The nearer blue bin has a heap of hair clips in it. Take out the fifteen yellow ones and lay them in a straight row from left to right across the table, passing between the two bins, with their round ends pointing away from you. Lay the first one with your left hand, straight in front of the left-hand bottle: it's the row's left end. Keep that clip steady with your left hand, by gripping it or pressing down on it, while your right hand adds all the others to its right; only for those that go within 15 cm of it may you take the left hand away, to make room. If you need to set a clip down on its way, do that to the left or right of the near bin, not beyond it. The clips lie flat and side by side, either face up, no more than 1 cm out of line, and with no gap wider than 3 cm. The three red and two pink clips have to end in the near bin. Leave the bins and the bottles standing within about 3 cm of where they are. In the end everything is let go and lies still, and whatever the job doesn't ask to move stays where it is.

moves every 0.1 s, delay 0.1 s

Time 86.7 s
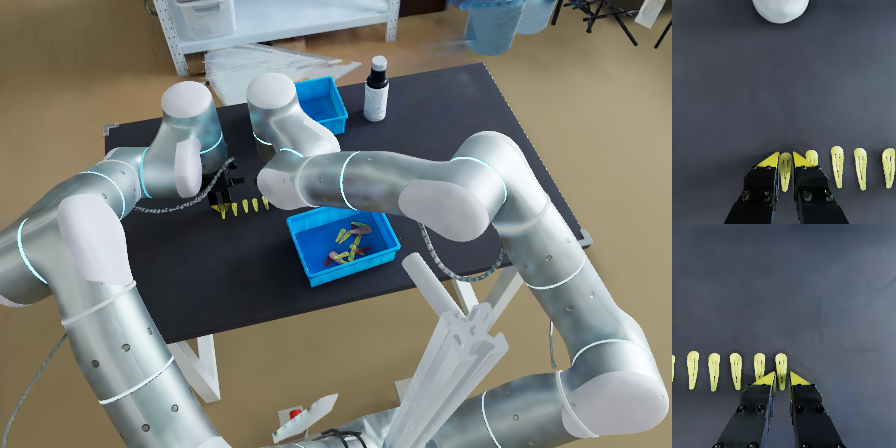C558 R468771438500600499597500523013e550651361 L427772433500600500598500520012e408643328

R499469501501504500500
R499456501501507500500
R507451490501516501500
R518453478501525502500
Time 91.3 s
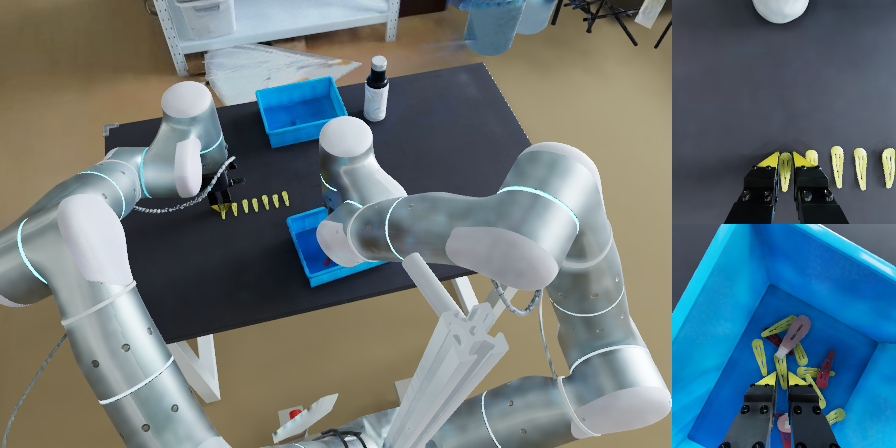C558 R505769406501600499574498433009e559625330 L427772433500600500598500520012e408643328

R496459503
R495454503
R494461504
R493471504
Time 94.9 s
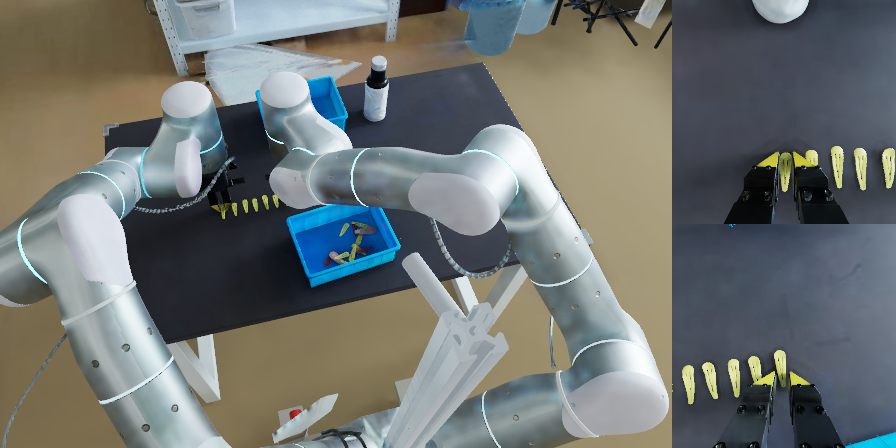C558 R474771439501600500600499509013e554648362 L427772433500600500598500520012e408643328

R499501498
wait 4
R500492500
R500484500
R498464501500503501500
R498449501501505501500
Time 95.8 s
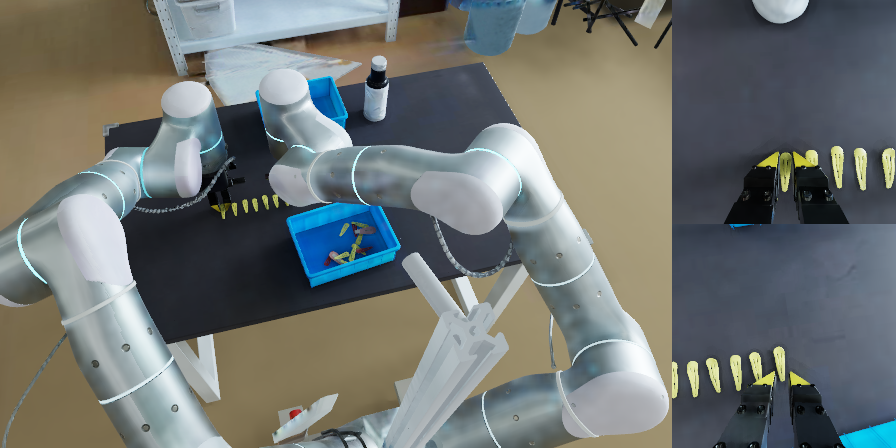C558 R475768438502600499600498508013e555646361 L427772433500600500598500520012e408643328

R511449488501513502521
R527457474501519502521
R546477461500521500511
R553492455500522499500
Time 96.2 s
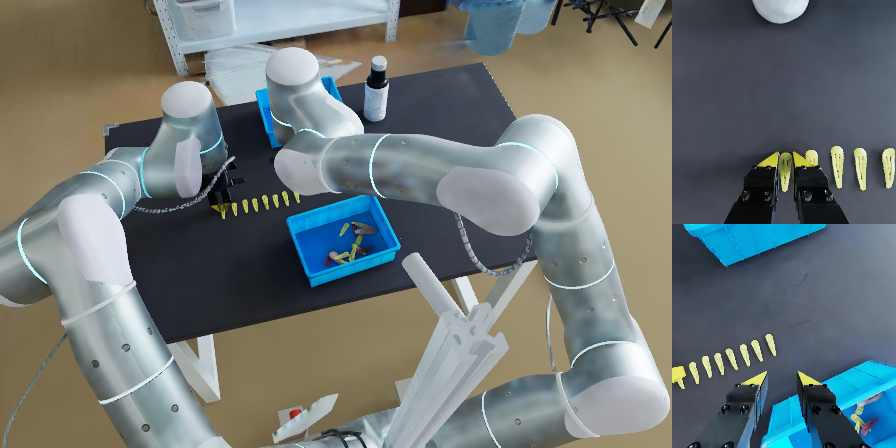C558 R480751432499600500599501486032e562634352 L427772433500600500598500520012e408643328

R553500455500519498500
R549500458500517498500
R536499470500512499500
R526499480500508499500
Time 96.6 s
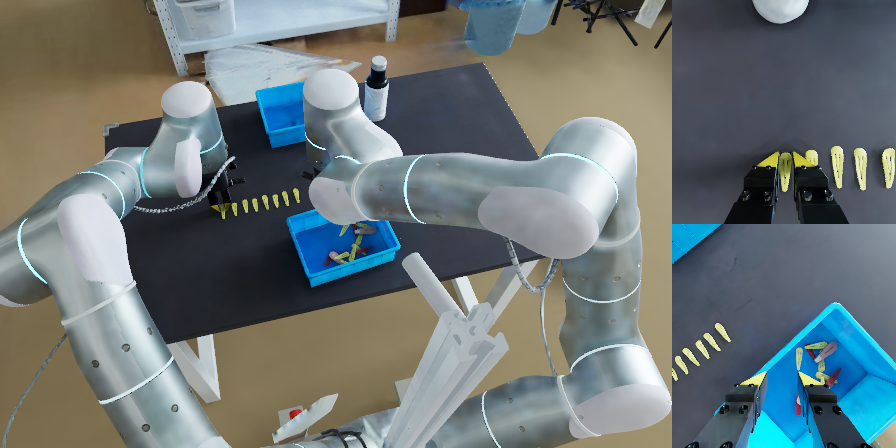C558 R498751416499600500591501460033e570621338 L427772433500600500598500520012e408643328

R514500491500505499500
R506500497
hold
hold
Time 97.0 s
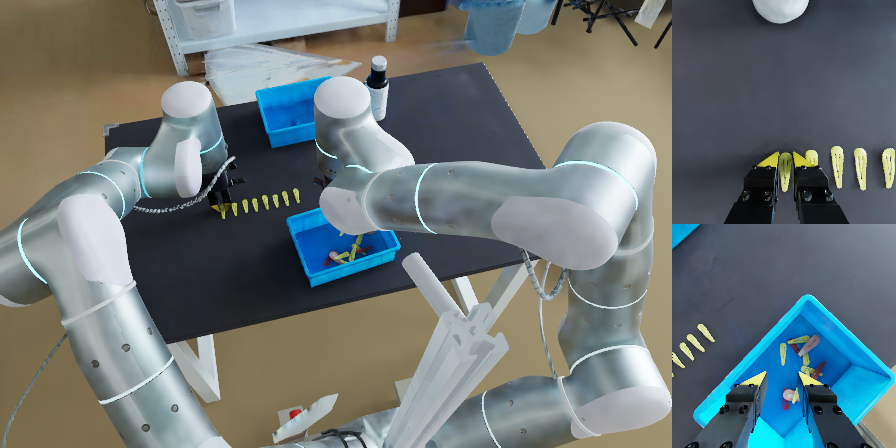C558 R502750412500600500589500455033e572619334 L427772433500600500598500520012e408643328

hold
hold
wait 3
R501508500500500500489
R503516501500500500489
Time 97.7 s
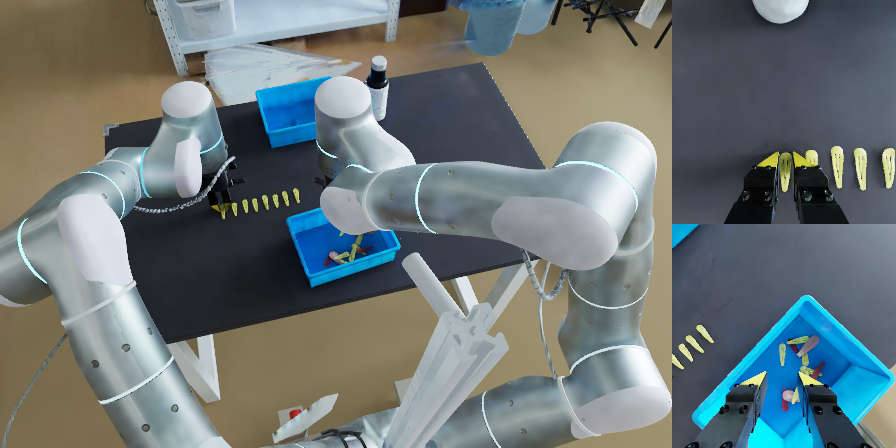C558 R502750412500600500589500454031e571619334 L427772433500600500598500520012e408643328

R506534502499499500494
R507546503
R508544502
R505534501
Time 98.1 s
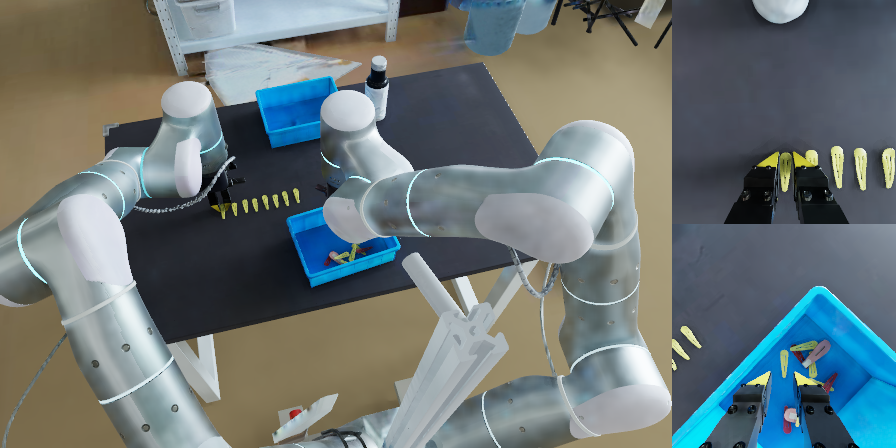C558 R503762414499600501589501455023e567622338 L427772433500600500598500520012e408643328

R500523500
R499517499
R498511500
R499507500
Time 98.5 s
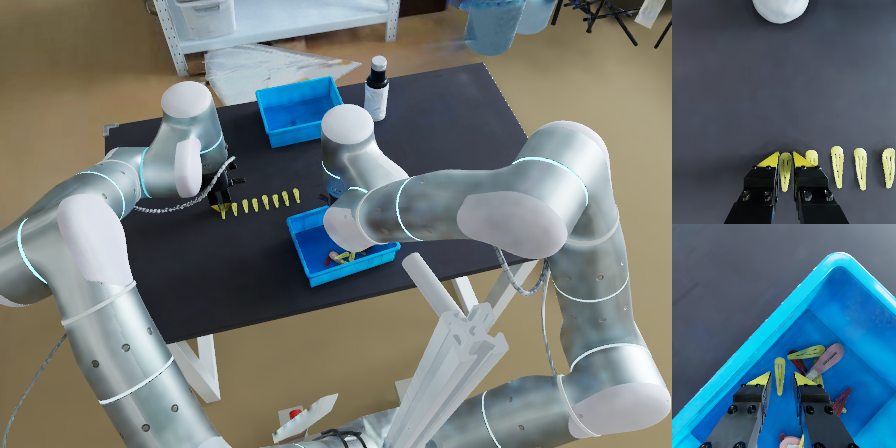C558 R504770414500600500589500455023e563626341 L427772433500600500598500520012e408643328

R499503500500500500484
R499503500500500500484
R499502500500500500494
hold
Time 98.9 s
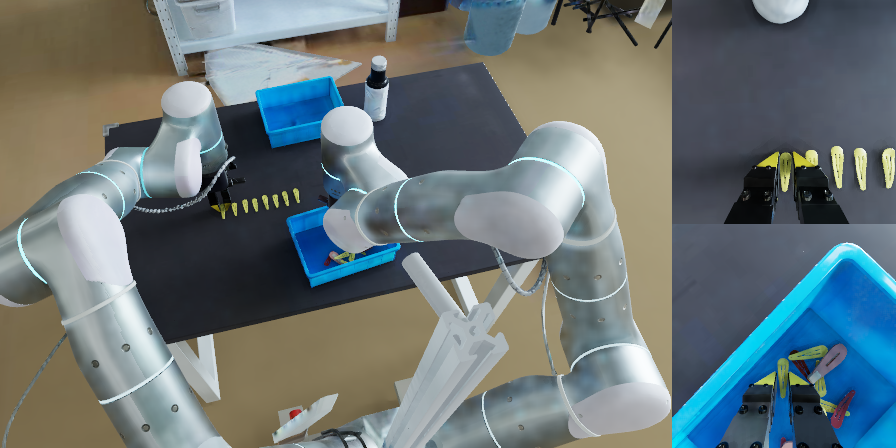C558 R504771414500600500589500455011e563627341 L427772433500600500598500520012e408643328

R500496500
R500490500
R499477500
R498468501
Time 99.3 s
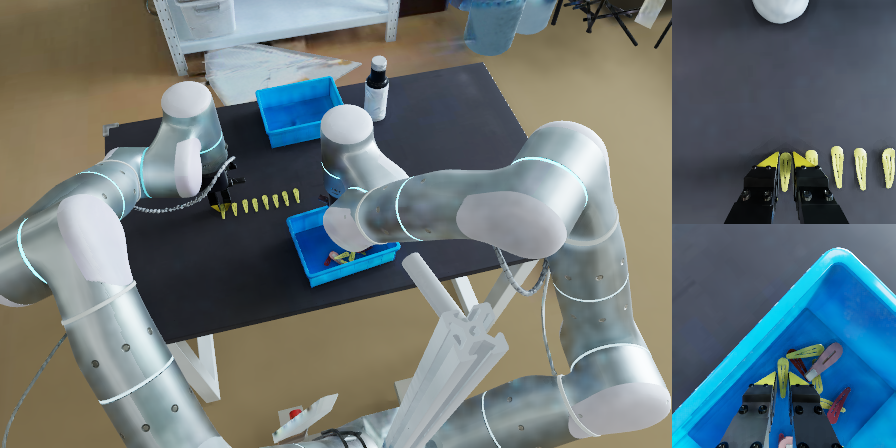C558 R505769414501600499589499455011e564626341 L427772433500600500598500520012e408643328

R496459503
R496456503
R495463504
R495473504
